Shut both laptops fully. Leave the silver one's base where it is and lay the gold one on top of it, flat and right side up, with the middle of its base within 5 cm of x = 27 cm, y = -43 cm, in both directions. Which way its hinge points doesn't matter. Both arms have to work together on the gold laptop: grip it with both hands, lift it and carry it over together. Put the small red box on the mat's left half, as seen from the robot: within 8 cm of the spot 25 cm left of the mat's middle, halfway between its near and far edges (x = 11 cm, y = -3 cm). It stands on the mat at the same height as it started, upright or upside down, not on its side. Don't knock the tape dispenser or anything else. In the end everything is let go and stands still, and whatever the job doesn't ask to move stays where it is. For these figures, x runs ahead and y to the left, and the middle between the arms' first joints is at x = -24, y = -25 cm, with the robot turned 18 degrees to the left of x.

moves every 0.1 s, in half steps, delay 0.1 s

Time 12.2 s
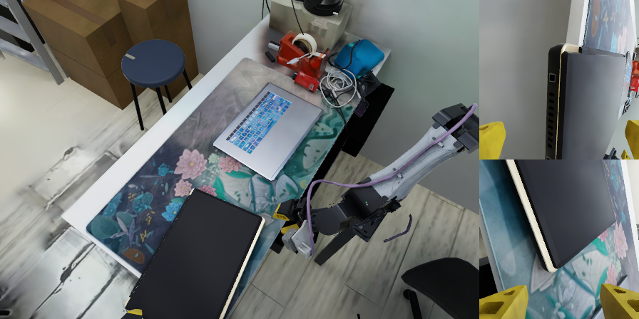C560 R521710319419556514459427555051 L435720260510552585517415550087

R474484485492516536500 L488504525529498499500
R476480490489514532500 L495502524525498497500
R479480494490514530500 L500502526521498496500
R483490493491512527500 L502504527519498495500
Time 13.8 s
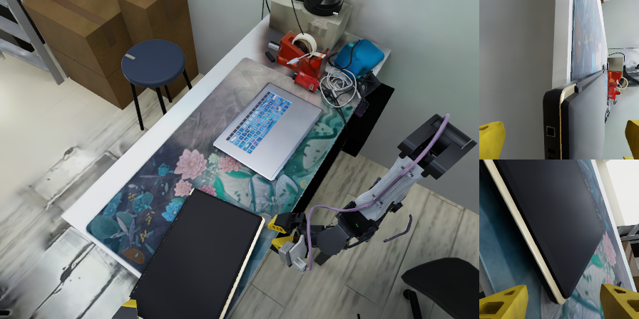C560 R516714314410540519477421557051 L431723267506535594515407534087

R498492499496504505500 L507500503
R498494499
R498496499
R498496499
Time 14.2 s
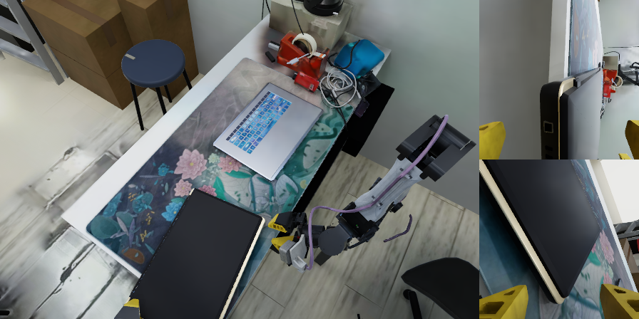C560 R516713314410538520481422559051 L432723268507533594513406532087

R498496499
R498496499
hold
R499498497
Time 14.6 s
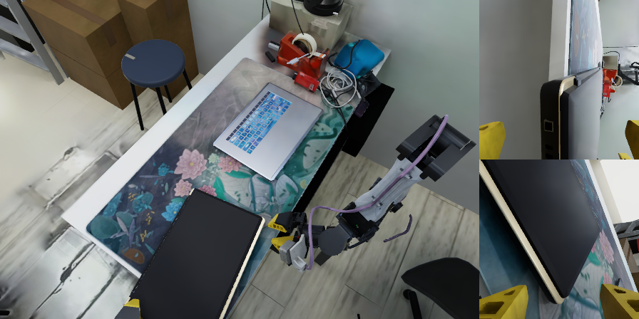C560 R516713314410538520481422559051 L433723268508533594513406532087

R498498499
hold
hold
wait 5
R495500496 L499508513499500502460
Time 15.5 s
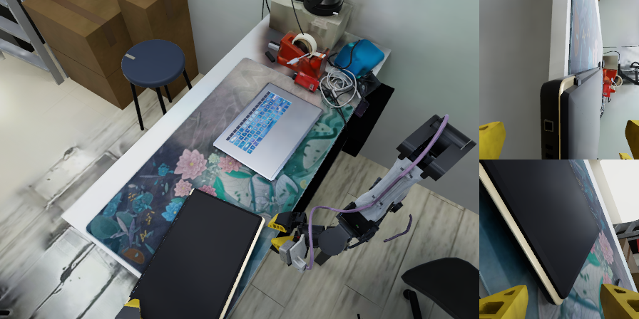C560 R516712314409538520481422560051 L433723268508533594513406532087

R491498494 L502516527499500502460
R493498495 L503516525500500500460
R497502497 L503514514499498497460
R502508501 L495500502501496498462
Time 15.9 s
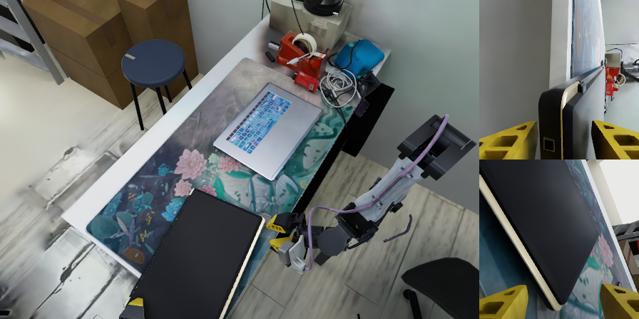C560 R515711313409537519481422560051 L433725271509533594514406532037

R502508501 L499494502500498500466
R502508501 L499464504495498502467
R502506501 L500434506492498503467
R502506501 L500428506491498505490
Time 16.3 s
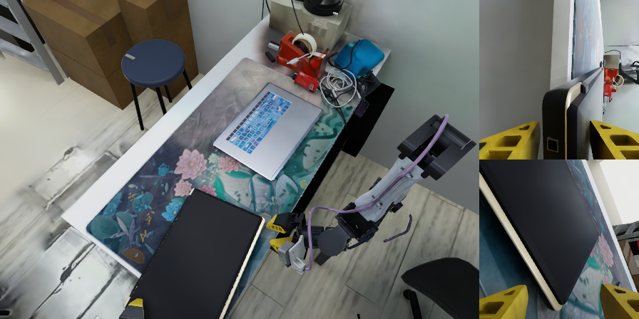C560 R515711313409537519481422560051 L433724271508534594514406532035

R502506501 L502408512491498505490
R500506500 L503398514493498506490
R500506500 L504384517494498504490
R500504500 L502402516
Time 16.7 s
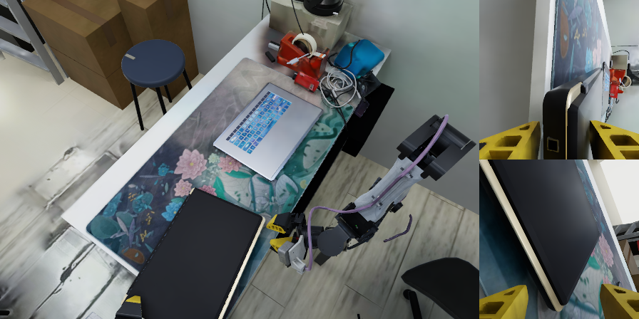C560 R515712313409538519480422559051 L434715272506542591516410541034

R496504500 L504398521501500503490
R494504500 L507392526502500505490
R490506498 L508374533499502508490
R490500498 L507388531503500508490
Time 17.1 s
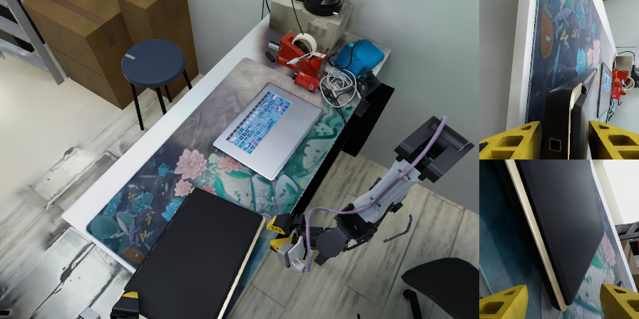C560 R515714313410540520478421558051 L434706273505548588517413546033

R484496498495500507500 L510384534505500504490
R478496496495500507500 L516386536505500504470
R475500497495500507500 L516380541502500505470
R481494494495500507500 L514394536507500505470
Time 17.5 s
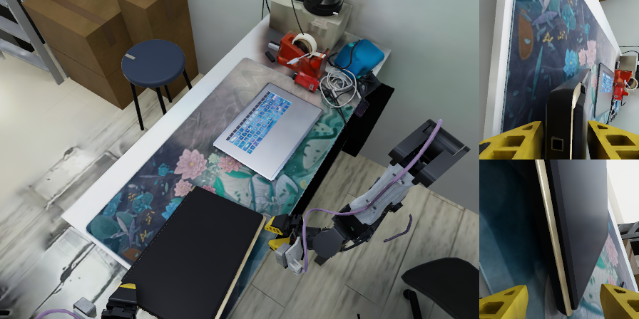C560 R514716313411540520478421558051 L435697276505551586519415549031

R475494497495500507500 L516402535508500501490
R470494499494500509500 L518412531508500501472
R470496499495500507500 L516418530507500503472
R471494501495498507500 L514426525508500501473
